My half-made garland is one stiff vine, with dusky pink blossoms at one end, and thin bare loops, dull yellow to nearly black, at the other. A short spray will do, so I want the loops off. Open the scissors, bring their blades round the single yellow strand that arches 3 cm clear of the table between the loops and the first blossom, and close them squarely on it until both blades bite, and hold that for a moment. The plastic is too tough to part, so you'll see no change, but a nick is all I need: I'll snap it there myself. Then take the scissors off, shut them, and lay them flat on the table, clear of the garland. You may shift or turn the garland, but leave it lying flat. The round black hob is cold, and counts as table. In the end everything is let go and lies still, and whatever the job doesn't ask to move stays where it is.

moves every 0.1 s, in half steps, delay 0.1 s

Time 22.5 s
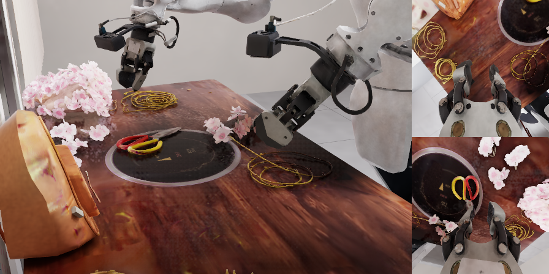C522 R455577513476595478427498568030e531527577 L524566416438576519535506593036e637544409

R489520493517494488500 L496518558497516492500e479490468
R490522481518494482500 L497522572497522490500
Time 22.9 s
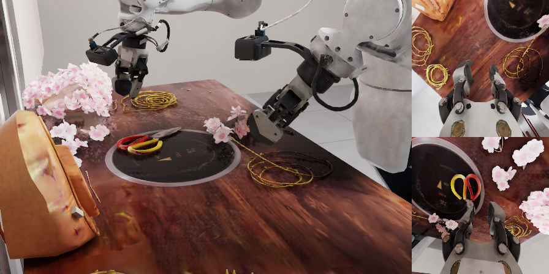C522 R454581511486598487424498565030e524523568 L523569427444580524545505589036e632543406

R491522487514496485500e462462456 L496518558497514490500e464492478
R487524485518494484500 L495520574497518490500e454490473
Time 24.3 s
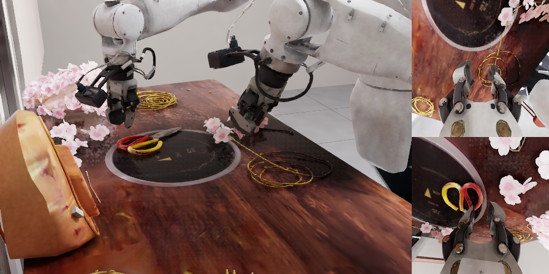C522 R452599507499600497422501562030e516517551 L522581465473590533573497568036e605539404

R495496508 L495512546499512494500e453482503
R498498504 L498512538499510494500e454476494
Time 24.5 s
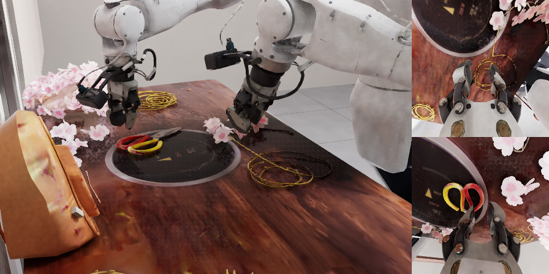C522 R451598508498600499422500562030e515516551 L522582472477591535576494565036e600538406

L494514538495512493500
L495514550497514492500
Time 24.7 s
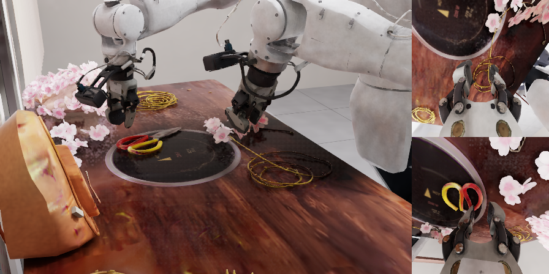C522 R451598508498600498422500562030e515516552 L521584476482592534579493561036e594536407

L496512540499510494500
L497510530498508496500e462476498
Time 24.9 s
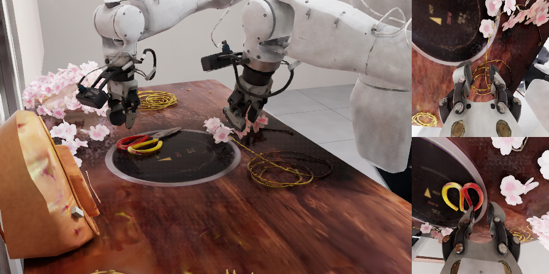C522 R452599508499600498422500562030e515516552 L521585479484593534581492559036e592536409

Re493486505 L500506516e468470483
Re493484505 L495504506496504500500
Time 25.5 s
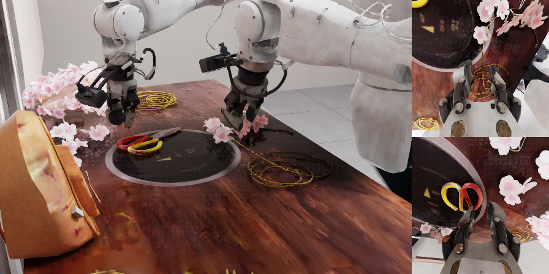C522 R451598508498600498422500562030e515514552 L521587485489593535583490555036e584530408

L493504505496504500500
L497504512498504498500
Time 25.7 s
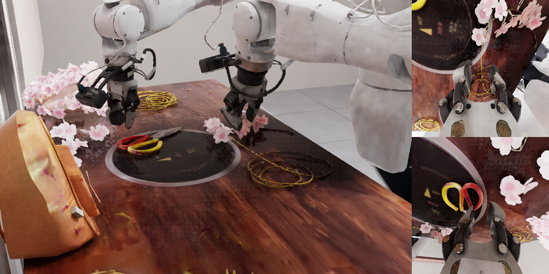C522 R451598508498600498422500562030e515514552 L520587485489593534584490554036e583529408

L499502508
Re496490504 Le490490495
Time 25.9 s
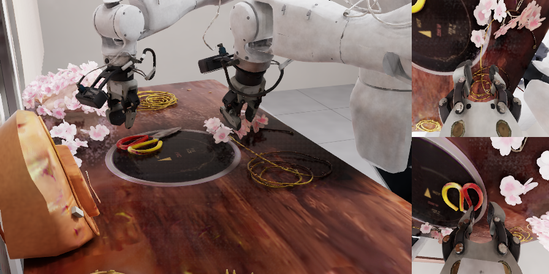C522 R451598508498600498422500562030e514513552 L520587486490594534584490553036e582529409

Re496490504 Le493490493
R498498504 L498500496
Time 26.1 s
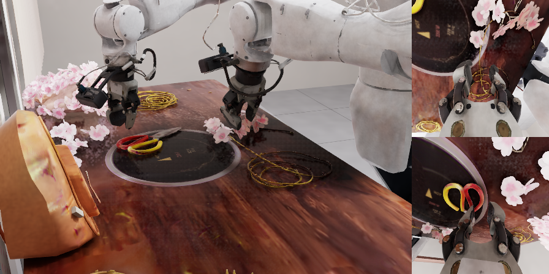C522 R451598508498600498422500562030e514513552 L521587487490594534584490553036e581528409

hold
hold
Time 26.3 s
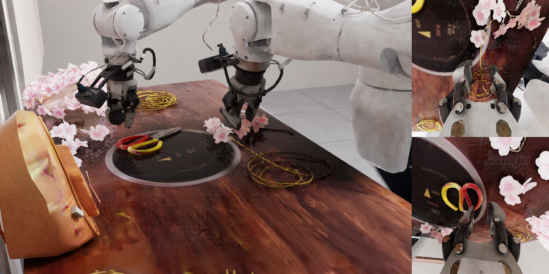C522 R451598508498600498422500562030e514513552 L520587486490594534584490553036e581528408

hold
hold
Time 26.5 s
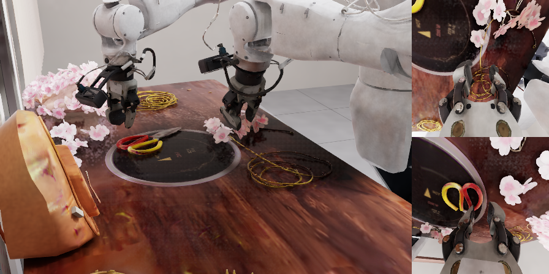C522 R451598508499600498422500562030e514513552 L520587486490594534584490553036e581528408

hold
hold
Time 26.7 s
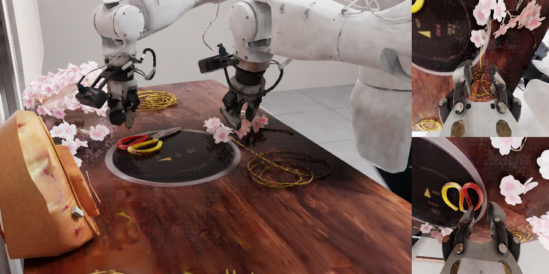C522 R451598508498600498422500562030e514512552 L520587486490594534584490553036e581528408

R500514498 L500514502
R500528498 L502528504
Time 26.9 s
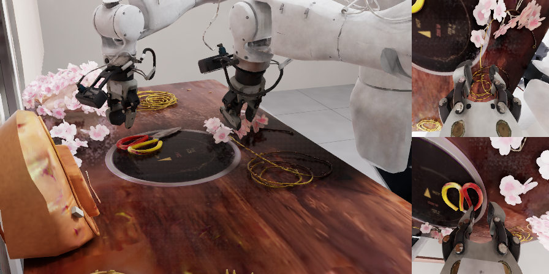C522 R451600508498600498422500563030e514513551 L520589486490594534584490553036e581528409

R504536498 L504544502
R506534499 L506544503
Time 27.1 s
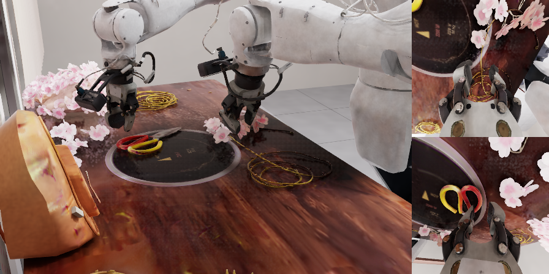C522 R451602508498600498422500562030e514513550 L520592487490593534584490553036e581528409

R504526500 L506538503e498498500
R504520500 L504530502e496496500
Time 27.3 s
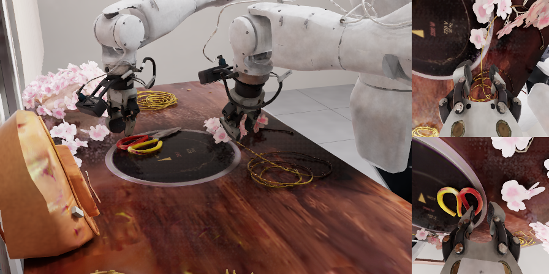C522 R451604508498600498422500562030e515514548 L521596487490593534584489553036e582529409

R504516498 L500524498
R504514498 L500520498
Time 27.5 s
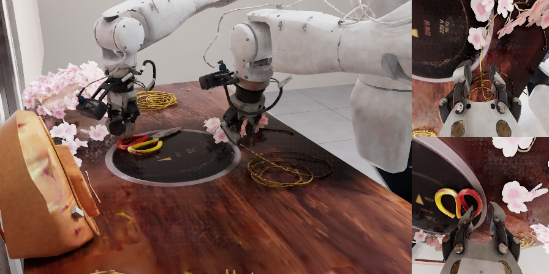C522 R451606508498600498422500563030e515515547 L521598487490594534584490553036e581529410

R504514498 L502518500
R504510500 L504514500
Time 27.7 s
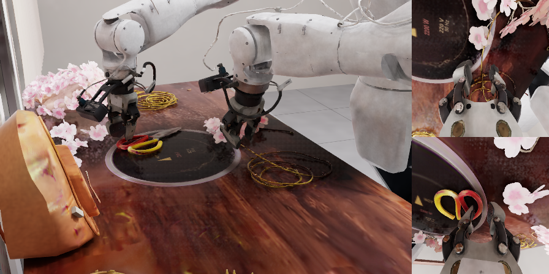C522 R451607508498600498422500563030e515515547 L520600487490594534584490553036e581529410

R504508498500498500490 L502514502
R502508498500498500490 L502516502
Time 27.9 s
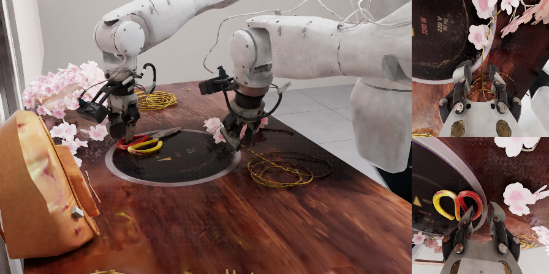C522 R451607507498600498422500562026e515515546 L520601487490594534584490553036e581529410

R504508500502500498494 L502516500
R504508500 L502512500
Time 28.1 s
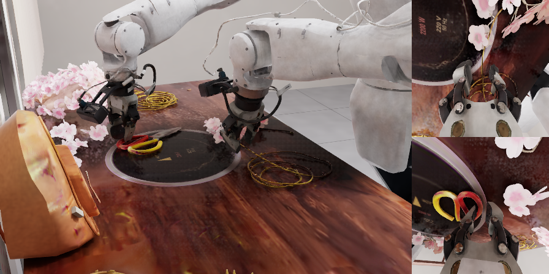C522 R451608508498600498422500563020e515515546 L520602487490594534584490553036e582529411

R502504498500498500479 L502506502500500500463
R502502498500498500479 L504504502500502500463
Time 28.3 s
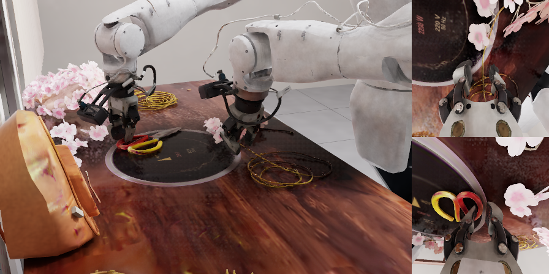C522 R451608507498600498422500562012e515515545 L520602487490594534584490553023e582529411

R502502500500500500489 L504502502500502500477
R502502500500500500489
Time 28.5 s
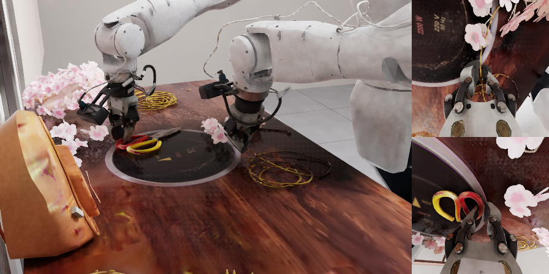C522 R451608507498600498422500562012e515515545 L521603487490594534584490553004e582529411

R502502500500500500489
hold
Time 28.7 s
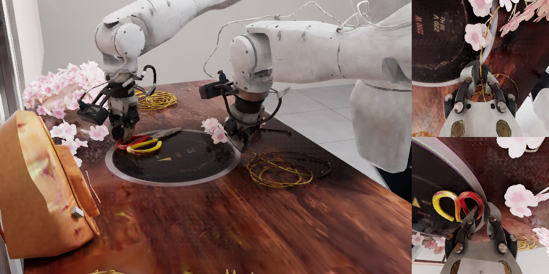C522 R451608507498600498422500562012e515515546 L521603487490594534584490553004e582529411

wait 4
R500492500 L500502496500496500496
R500482500 L499502494500492500496
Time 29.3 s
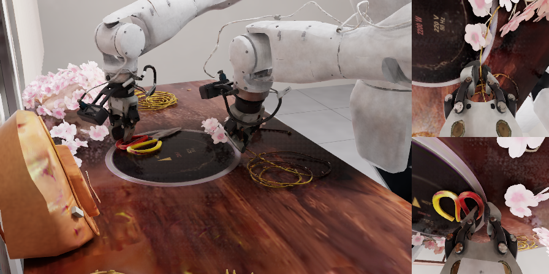C522 R451608508498600499422499562012e515515546 L521603487490594534584490553004e582530411

R500454498 L496502483500480500496
R496430496 L490500475500470500496
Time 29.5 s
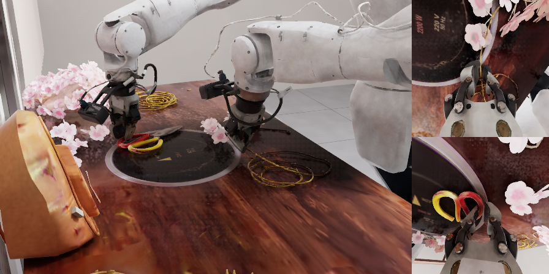C522 R452605508499600499422500563012e515514549 L520603486487593533581490558004e583530410

R491440493 L494500479500480498496
R493442491491502505490 L496502480500478498496
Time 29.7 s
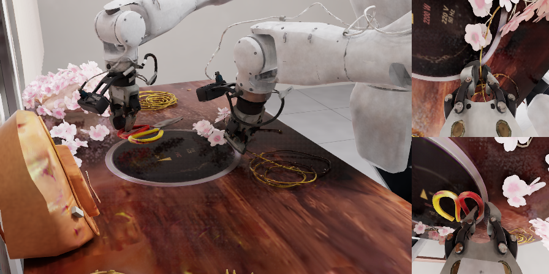C522 R452599508498600499422499562012e514513553 L520603484485593533576490564004e585531409

R497430492489504507490 L493502473500468500496
R494444495491502505490 L494502477500478500496
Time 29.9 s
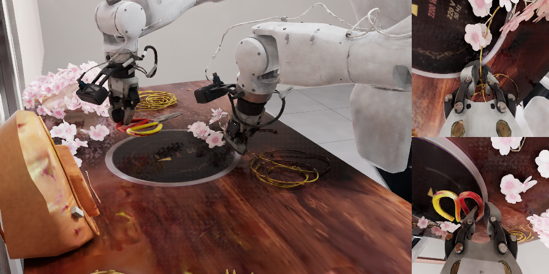C522 R452593508497600496423500564012e514511557 L519603482481593531568490573004e586532409

R495446489483506510490 L494500477500476500496
R499438488472512515490 L491500471498466500496
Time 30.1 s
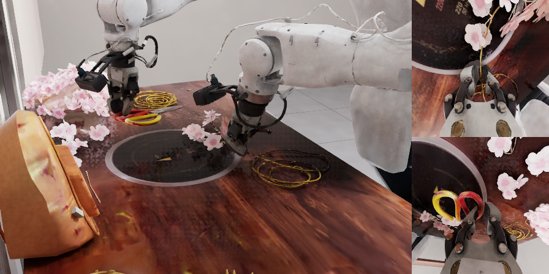C522 R452588506493599491424501566012e515510563 L518603480479593529562490578004e588533408

R501432494470514517490e521478593 L493502467500462498496
R507436495470514519490e528480587 L493502467500462498496
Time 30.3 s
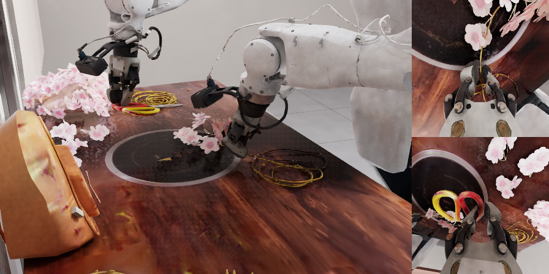C522 R451582506487597480428504570012e517509571 L517603477476593526551490585004e590534407

R508438497472514521490 L491500467500462500496
R512440499472514521490 L491500469500462500496
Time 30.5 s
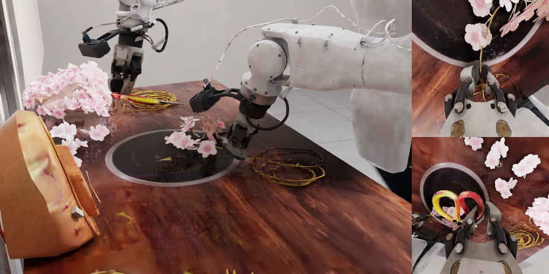C522 R452576505477593471432506573012e520507580 L516603474472593522539490592004e592535407

R518444500472514521490 L491502469500462500496
R522446502472514521490 L491502469500462500496
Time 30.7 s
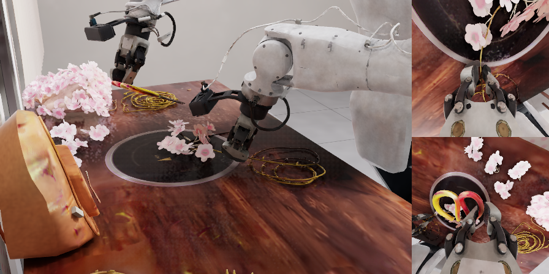C522 R453570505468587463436509576012e525506588 L515603471469593518526490596004e593536407

R526452503474512522490 L491500467500462498496
R528454503474512524490 L493500467500462498496
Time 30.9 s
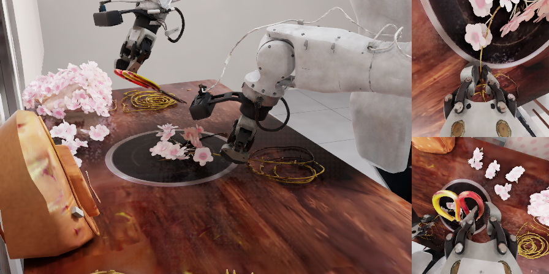C522 R455565505459580457439511578012e530505594 L515603468467593514513490599004e594537408

R532458505476514524490 L491500469500460500496e520518518
R535462508478514524490 L491500471500462500496e522520524
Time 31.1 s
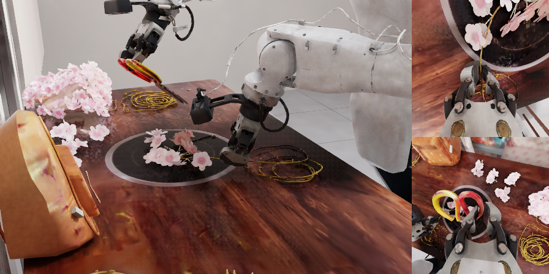C522 R457560506449572452443513581012e535502600 L514603464465593508499491600004e596538410

R538468504478512524490 L494502475502464498496
R536478504482510520490 L494502475502468500496
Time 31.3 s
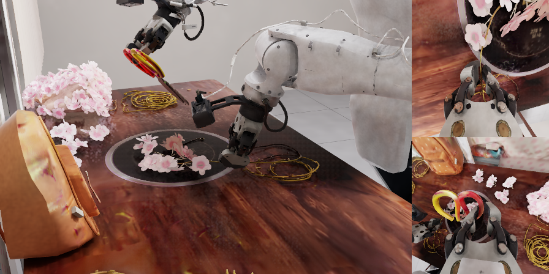C522 R460556507440562449445515582012e539500604 L513603462465594504486490598004e598540412

R530486503487508513490 L494500479500476500496
R526490501489506511490 L496500483500480500496e514514525
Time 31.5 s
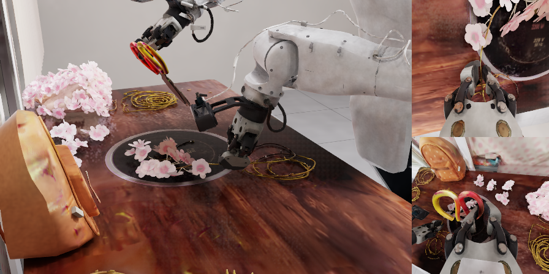C522 R463554507435556448447516583012e541498606 L513603460464593501477490597004e599541413

R522490500491506511490 L495500485500482500496e517516530
R520494500493504507490 L499502492502486498496
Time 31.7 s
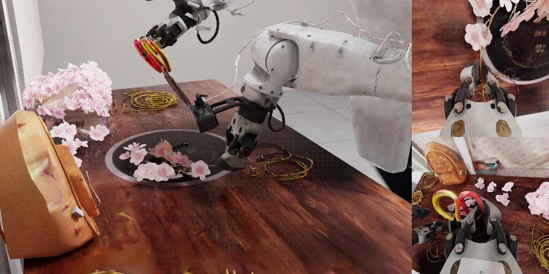C522 R466553507431551448449517584012e543497608 L512603459464593499471490595004e600542416

R516494500493504507490 L497500490502488498496
R514494501493504507490 L495500487500488498496e512510525
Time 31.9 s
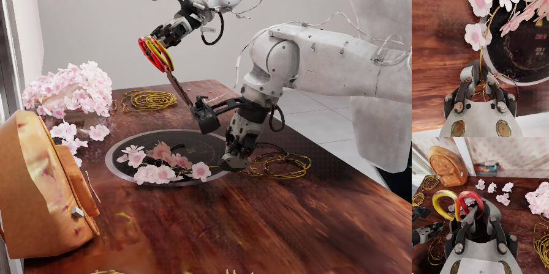C522 R467552507429548448450517585012e544496608 L512603458464593498468490594004e601543417

R512498499496502504490 L497500490500490500496e515512530
R510496499498502504490 L500502498504490500496
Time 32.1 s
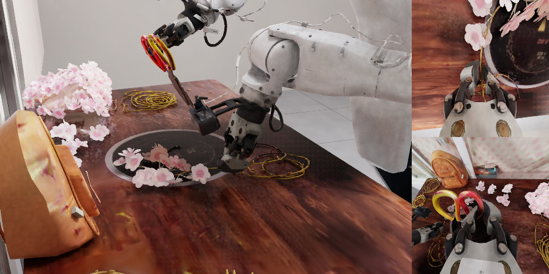C522 R468552508428546448450518585012e544496608 L512603457465593496465490593004e602544419

R510492499495504508490 L497502492502490500496
R508496499496502504490 L499500494500494498532
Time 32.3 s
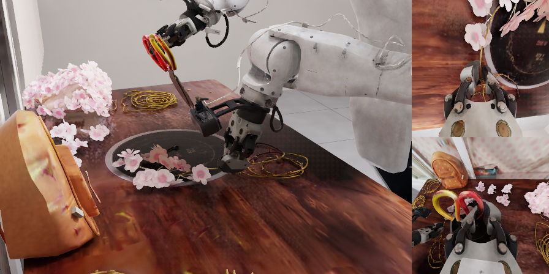C522 R469551508426543448451518585012e544496609 L512603457465593496462489592007e602544421

R504502498 L499500494500498498532e505504515
L496500496500498500524e507504515
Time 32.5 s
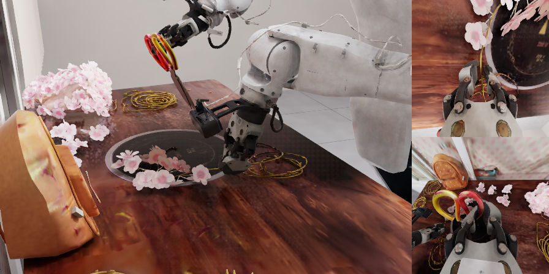C522 R469552508426543448451518585012e545496609 L511603456465594495462490592029e603545422

L500502500502498500507
hold
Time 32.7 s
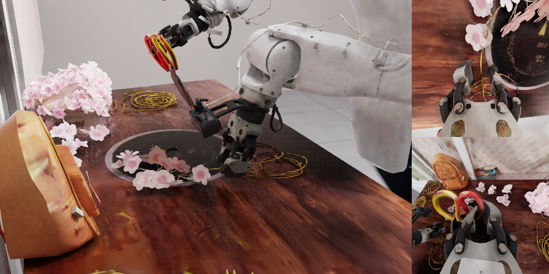C522 R469552508426543448451518585012e545496609 L512603457465594496461489592035e603545423

hold
L496496498
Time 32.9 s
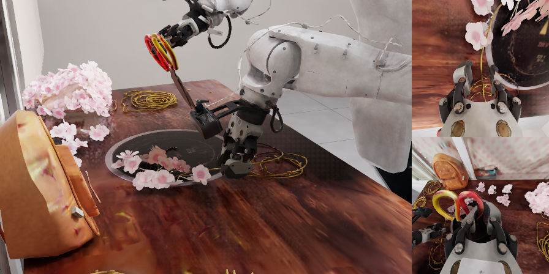C522 R469552508426543448451518585012e545496609 L512603457465594496461489592035e603545423

L496498498
hold
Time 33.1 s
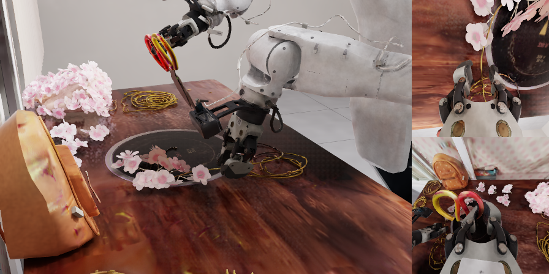C522 R469552508426543448451518585012e545496609 L512603456465594496461489591035e603545422

hold
hold
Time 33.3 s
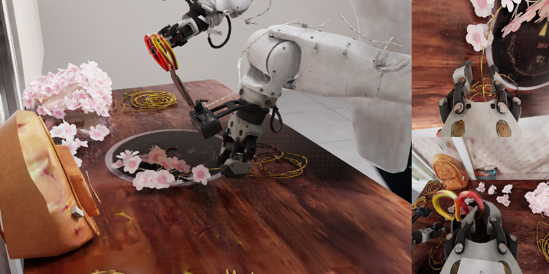C522 R469551508426543448451518585012e545496609 L511603456465594496461489591035e603545422

hold
L500488500
L500478500
R502498496 L500454498500502504500
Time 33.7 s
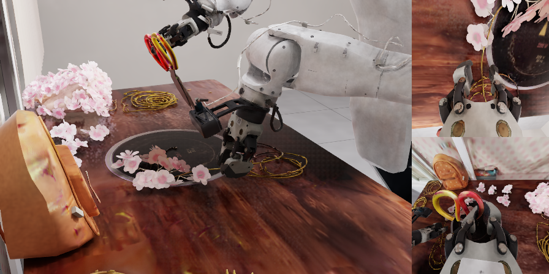C522 R469551508426543448451518585012e544496609 L511601456465594496461489591035e603545422

R505498494500500504490 L502438496497506506500e512504501
R516496483497502508490 L505434490496516516500e534510497
